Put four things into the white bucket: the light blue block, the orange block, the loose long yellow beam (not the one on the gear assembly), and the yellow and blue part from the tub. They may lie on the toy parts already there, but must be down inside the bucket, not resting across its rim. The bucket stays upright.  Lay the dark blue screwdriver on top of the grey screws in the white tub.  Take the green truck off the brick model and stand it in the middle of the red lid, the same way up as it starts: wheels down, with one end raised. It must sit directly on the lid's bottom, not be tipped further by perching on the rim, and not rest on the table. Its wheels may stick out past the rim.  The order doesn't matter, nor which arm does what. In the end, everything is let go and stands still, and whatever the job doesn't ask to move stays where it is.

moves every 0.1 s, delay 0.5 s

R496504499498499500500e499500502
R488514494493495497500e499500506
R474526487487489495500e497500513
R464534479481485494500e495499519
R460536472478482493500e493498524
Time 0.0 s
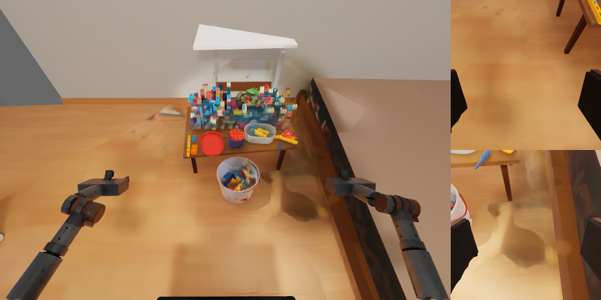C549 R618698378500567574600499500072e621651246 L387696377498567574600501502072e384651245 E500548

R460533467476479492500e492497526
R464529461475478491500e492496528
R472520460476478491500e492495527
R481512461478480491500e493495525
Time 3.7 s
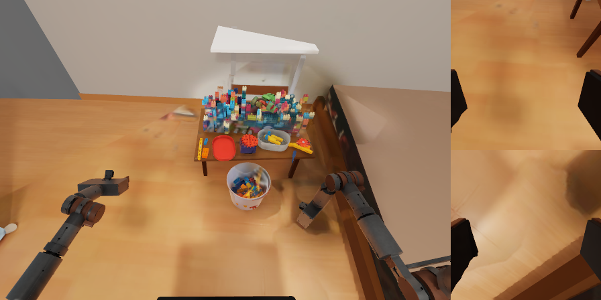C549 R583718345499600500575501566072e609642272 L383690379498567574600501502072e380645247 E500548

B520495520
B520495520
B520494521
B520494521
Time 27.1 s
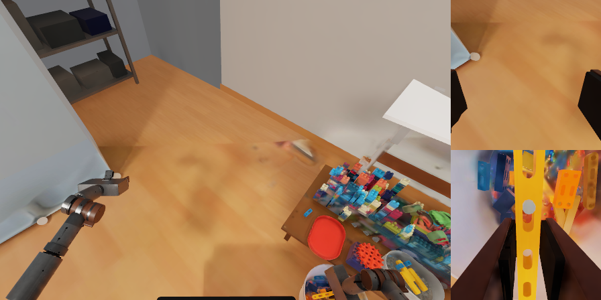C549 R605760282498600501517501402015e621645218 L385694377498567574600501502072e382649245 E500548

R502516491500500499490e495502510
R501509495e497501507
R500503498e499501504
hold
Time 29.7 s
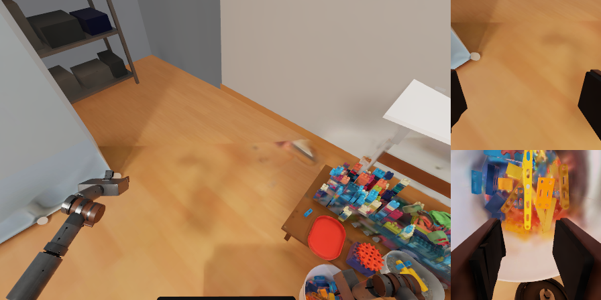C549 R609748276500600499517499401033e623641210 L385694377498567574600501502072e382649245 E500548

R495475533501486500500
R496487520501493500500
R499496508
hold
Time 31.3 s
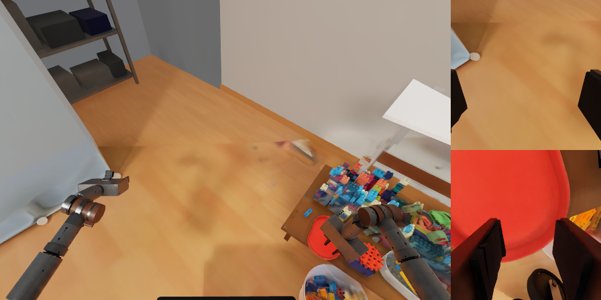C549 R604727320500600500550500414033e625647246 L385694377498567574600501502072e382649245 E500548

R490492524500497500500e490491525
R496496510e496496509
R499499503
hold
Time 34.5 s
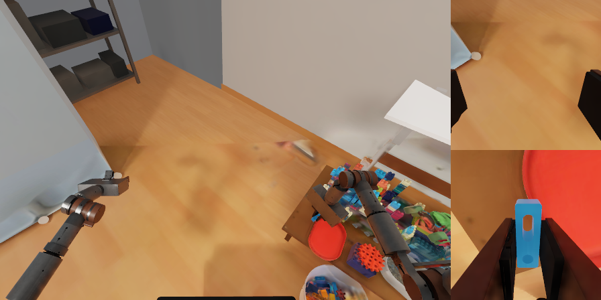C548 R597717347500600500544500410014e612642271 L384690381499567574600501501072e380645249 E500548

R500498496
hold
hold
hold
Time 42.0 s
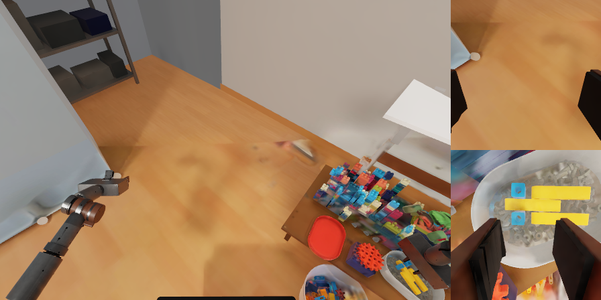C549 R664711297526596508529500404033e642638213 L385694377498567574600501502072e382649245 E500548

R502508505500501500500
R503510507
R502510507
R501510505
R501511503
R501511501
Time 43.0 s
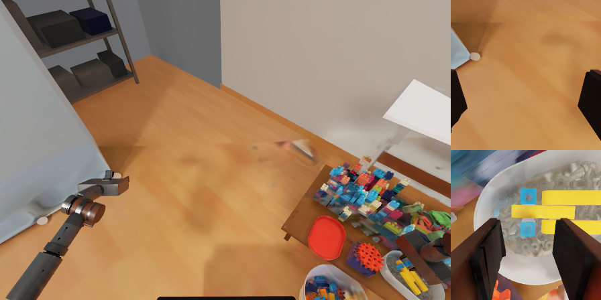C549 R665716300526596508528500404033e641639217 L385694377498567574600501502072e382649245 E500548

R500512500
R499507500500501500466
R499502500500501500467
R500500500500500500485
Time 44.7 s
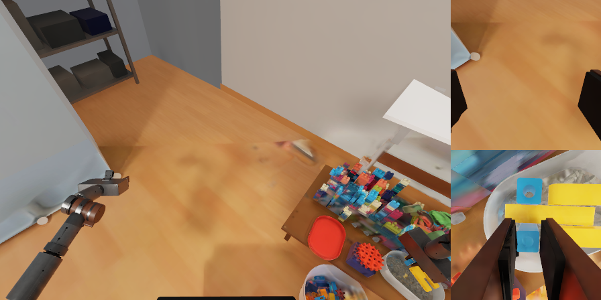C549 R665709300526596507527500404015e643639218 L385694377498567574600501502072e382649245 E500548

R445525448496485507490e477489449
R415530420494480511490e464479427
R428519431495485510490e469478440
R468507467498494505490e486488473
R494501493
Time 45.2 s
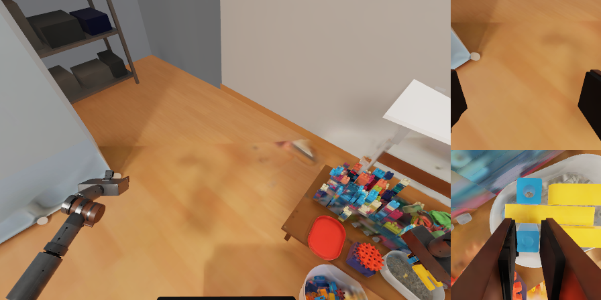C549 R664707300526596508529500404015e642638215 L385694377498567574600501502072e382649245 E500548

hold
hold
hold
R494505500e497502502
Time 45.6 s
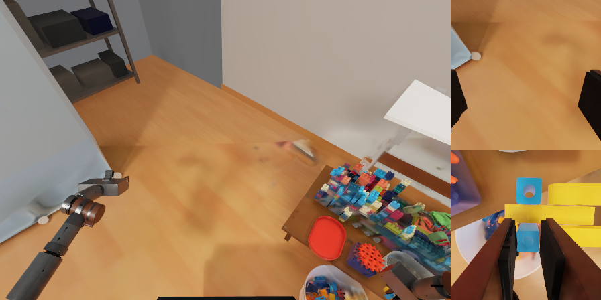C548 R636712277512599507548500412015e631628197 L385690382499567574600501501072e380645249 E500548

R477517501499500500490e490507506
R456529502498498500490e483512512
R441533505499495501490e479514516
R435529508500493501490e479513516
R441521508501493500490e482511515
R460512507502495500490e488507510
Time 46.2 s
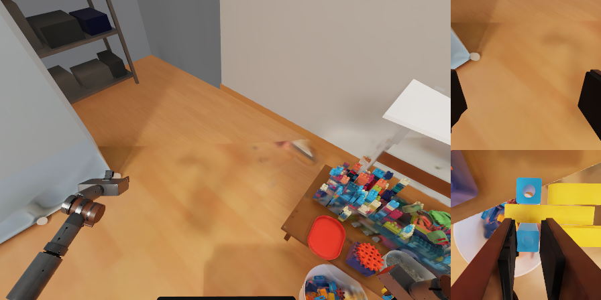C549 R635717275512599507550500413015e631632194 L385694377498567574600501502072e382649245 E500548

R484504503e495503504
R497501501
hold
hold
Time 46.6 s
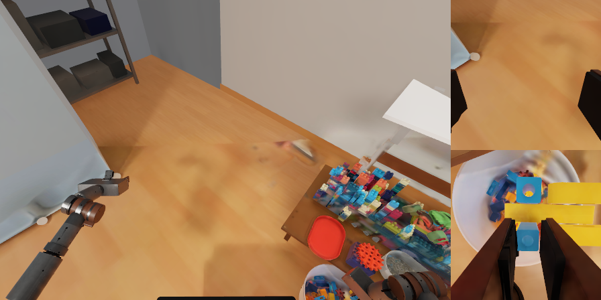C549 R611729276512599507556499417015e623636199 L385694377498567574600501502072e382649245 E500548

hold
R501503501e500501501
R504511504501501499490e499503504
R508522507501502498490e496505508
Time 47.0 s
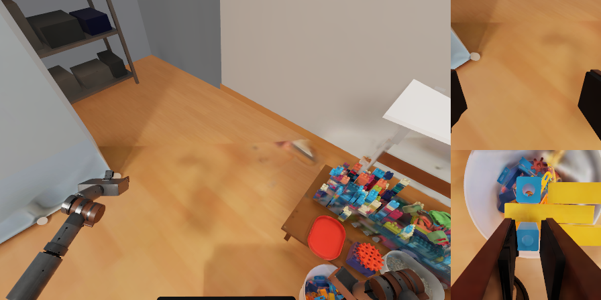C549 R604731278511599509559500419015e621638201 L385694377498567574600501502072e382649245 E500548

R511532509501502497490e493508513
R511539510502503497490e490509516
R511544509502503496490e489510519
R509546507502501496490e488510521
R506546505502500497490e487510522
R503544502501500498490e487509523
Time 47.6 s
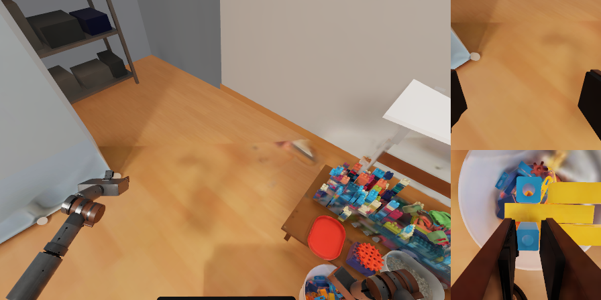C549 R606736279513599509558500418015e620639203 L385694377498567574600501502072e382649245 E500548

R500541500501499498490e487508523
R497537498501498499490e488507521
R494531495501497500490e490505519
R493524495e492504516
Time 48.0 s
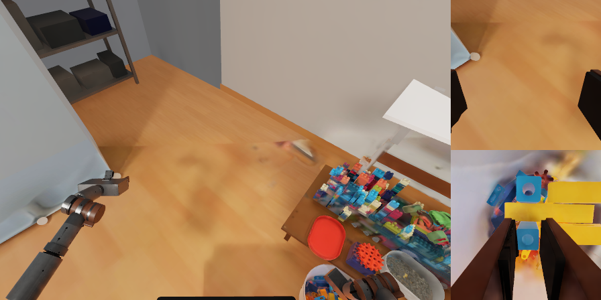C549 R611755283519597512555500417015e616643211 L385694377498567574600501502072e382649245 E500548

R493518496500498500490e493503513
R495510498e495502508
R498503499e498501503
hold
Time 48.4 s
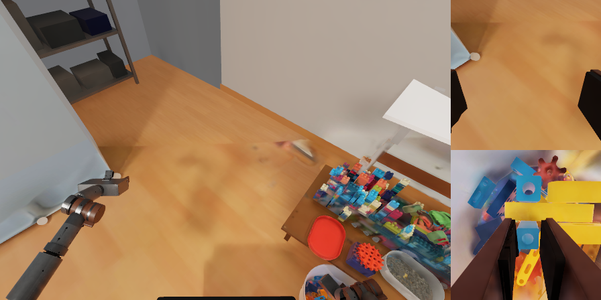C549 R611774283521597515557500418015e610646220 L385694377498567574600501502072e382649245 E500548

hold
hold
hold
R500501500500500500519
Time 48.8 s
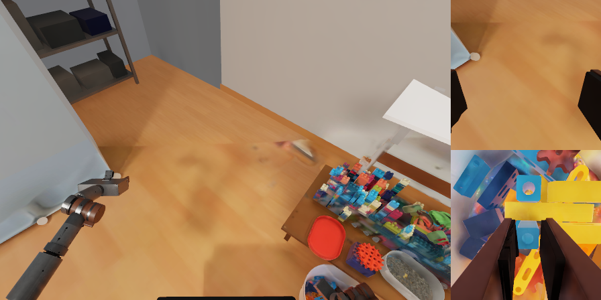C549 R609780281521597516559501419015e607647225 L385694377498567574600501502072e382649245 E500548

R500501500500500500519
R500500500500500500513
hold
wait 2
R500485500
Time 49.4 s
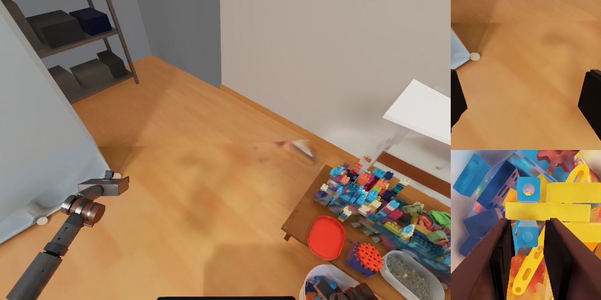C549 R609780281521597516559501419027e607648225 L385694377498567574600501502072e382649245 E500548

R500470500
R509460494499501502500
R517455491498502503500
R528457488497502504500
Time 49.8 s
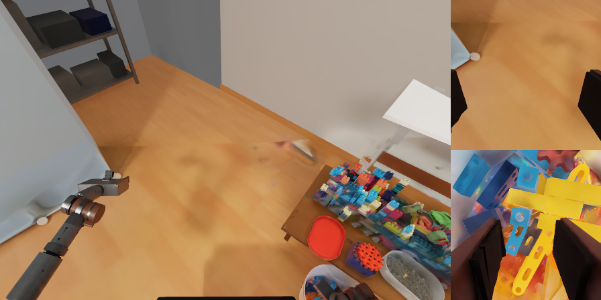C549 R609780281521597516559501419033e608647224 L385694377498567574600501502072e382649245 E500548

R532459487497503505500
R536460485497503505500
R535461485497503505500
R535461486496502504500
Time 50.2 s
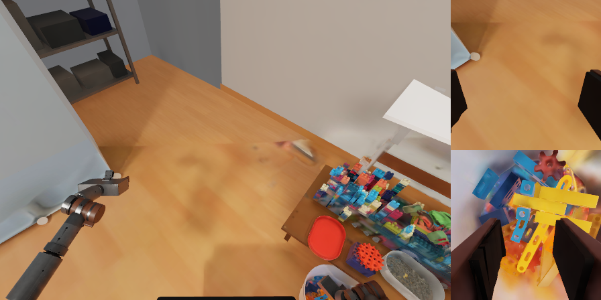C549 R611767281519597514557501418033e614644215 L385694377498567574600501502072e382649245 E500548

R535460486496502505500
R535460486497503505500
R536460485497503504500
R531466487497502504500
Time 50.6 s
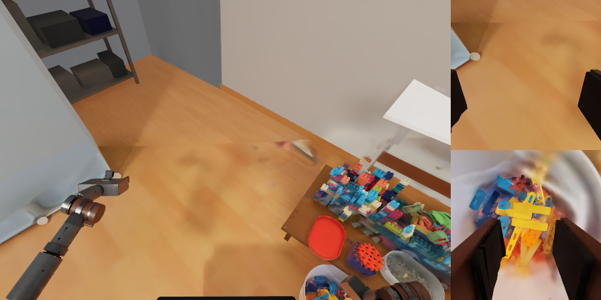C549 R623750275511599509553502415033e632637205 L385694377498567574600501502072e382649245 E500548

R526472489497502503500
R514485494
R504496498
hold
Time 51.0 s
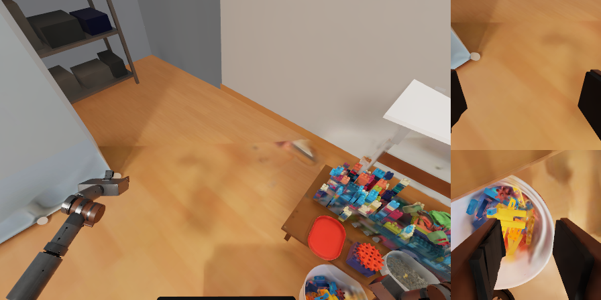C549 R638733270504600504548501413033e650626200 L385694377498567574600501502072e382649245 E500548

hold
R505501500e499500499
R516503497e496501496
R529506493499499500500e491502492
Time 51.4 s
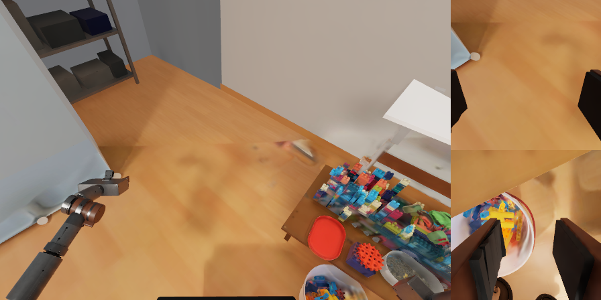C549 R647723266501600500546500411033e661617198 L385694377498567574600501502072e382649245 E500548

R539507488e487504489
R545506484e485503488
R546504480e485503487
R542502479500502500500e486502489
R533501481e489502491
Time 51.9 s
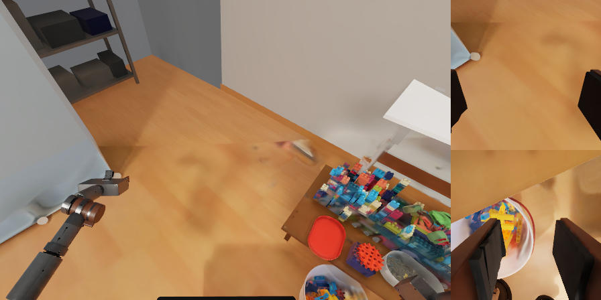C549 R649724266500600501547501412033e660617197 L385694377498567574600501502072e382649245 E500548

R520500487501501500500e493501494
R507500495e497500497
hold
hold
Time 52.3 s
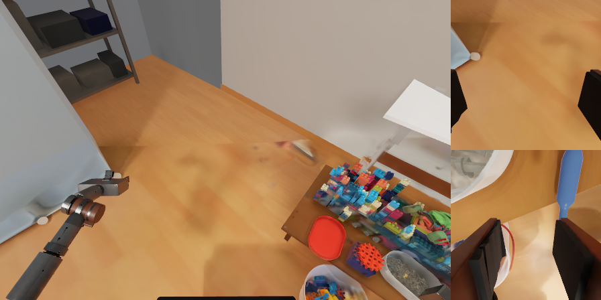C549 R669726259500600500548500412033e654618192 L385694377498567574600501502072e382649245 E500548

hold
hold
R502505500
R504509501
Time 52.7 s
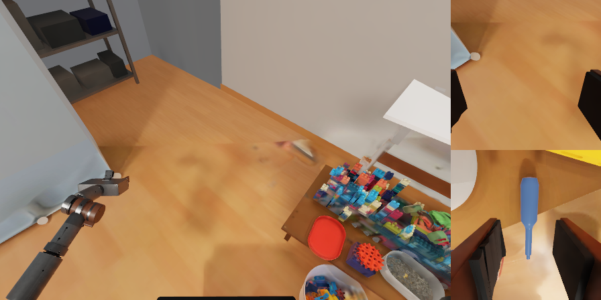C549 R676726255500600501547500412033e651619190 L385694377498567574600501502072e382649245 E500548

R503511502
R502512502
R501512501
R500512501e492510506
R500512501e491510506
R499512501
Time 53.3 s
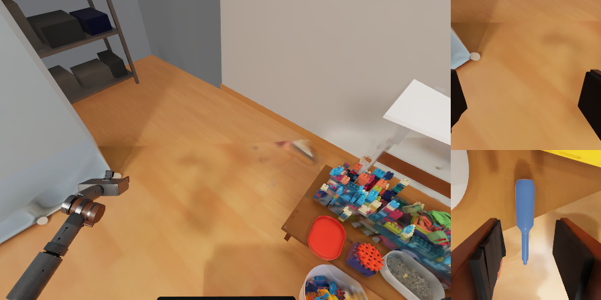C549 R677729254500600500547500412033e651620191 L385694377498567574600501502072e382649245 E500548

R499512500
R499512500
R500507501500501500466
R500502501500501500466
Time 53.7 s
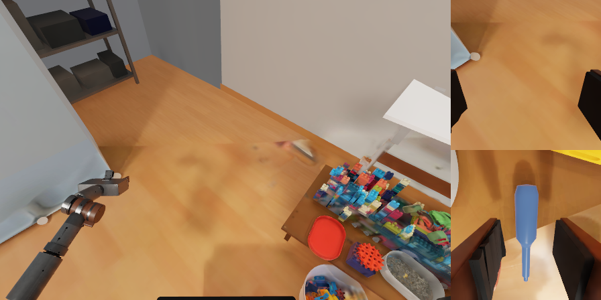C549 R678734255500600500547500412033e649623193 L385694377498567574600501502072e382649245 E500548

R500500500500500500484
R500500500500500500484
R500500500500500500484
R500486500
